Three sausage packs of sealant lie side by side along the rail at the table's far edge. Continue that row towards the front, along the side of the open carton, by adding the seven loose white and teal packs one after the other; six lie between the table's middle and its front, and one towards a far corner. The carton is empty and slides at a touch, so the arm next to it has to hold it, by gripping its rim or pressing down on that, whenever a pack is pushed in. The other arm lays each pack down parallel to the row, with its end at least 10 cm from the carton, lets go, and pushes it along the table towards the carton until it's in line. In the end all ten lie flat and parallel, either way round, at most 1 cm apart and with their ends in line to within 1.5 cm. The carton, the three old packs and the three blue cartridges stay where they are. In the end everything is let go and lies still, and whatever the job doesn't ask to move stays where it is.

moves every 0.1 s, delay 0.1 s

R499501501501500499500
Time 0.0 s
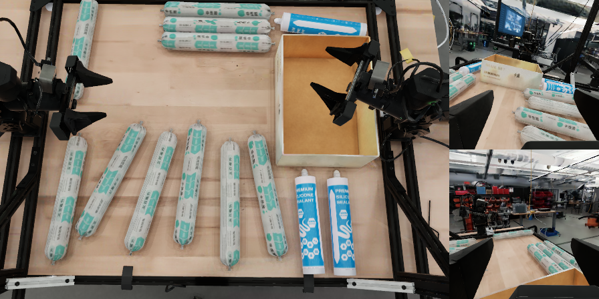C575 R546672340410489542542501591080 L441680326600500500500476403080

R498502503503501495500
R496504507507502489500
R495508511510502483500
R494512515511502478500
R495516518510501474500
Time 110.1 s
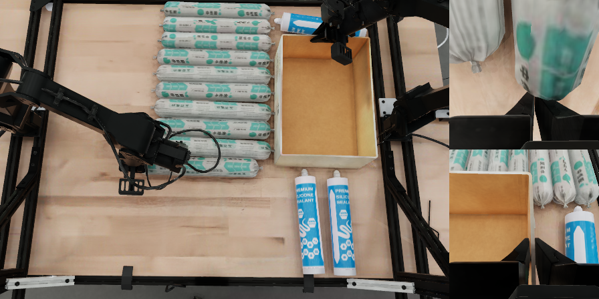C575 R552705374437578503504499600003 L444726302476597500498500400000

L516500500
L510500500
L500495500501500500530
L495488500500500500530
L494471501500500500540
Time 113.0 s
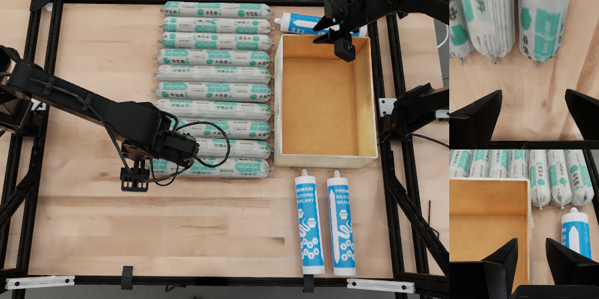C575 R553701374437578503505499600027 L448713302476597501497500400062

R503486499
R503485500
R503485500
R501490500
R500497500
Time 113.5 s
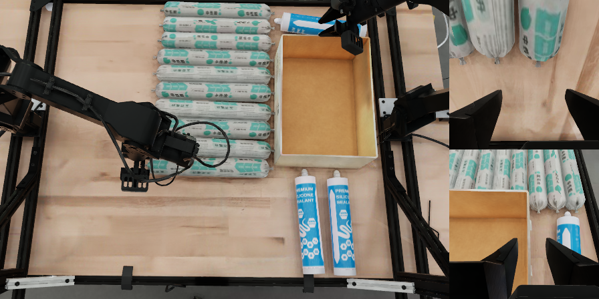C575 R554694374437578503505499600027 L448713302476597501497500400062

hold
hold
hold
hold
hold
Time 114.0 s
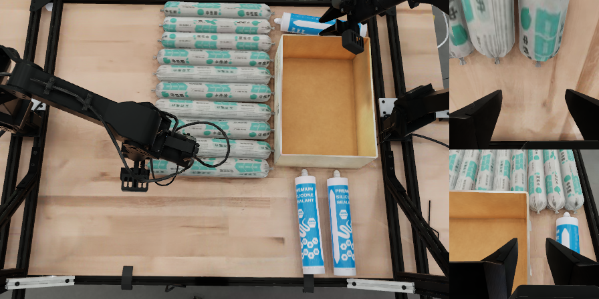C575 R554694374437578504505499600027 L448713302476597501497500400062

hold
hold
hold
hold
hold
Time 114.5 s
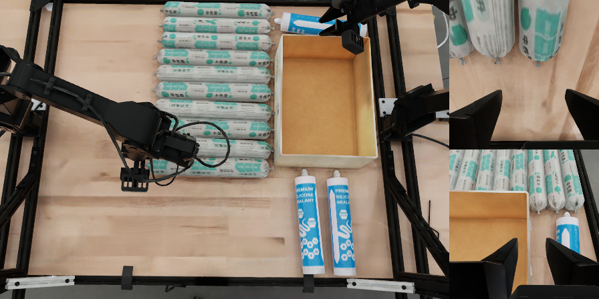C575 R554694374437578503505499600027 L448713302476597501497500400062

hold
hold
hold
hold
hold
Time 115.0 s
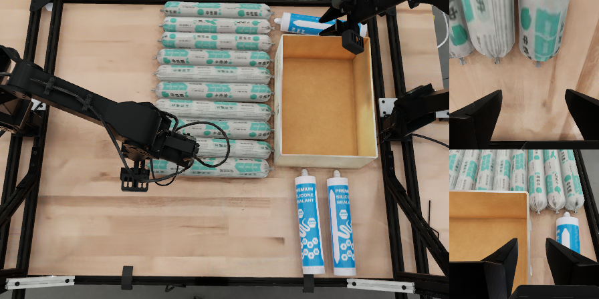C575 R554694374437578503505499600027 L448713302476597501497500400062

done
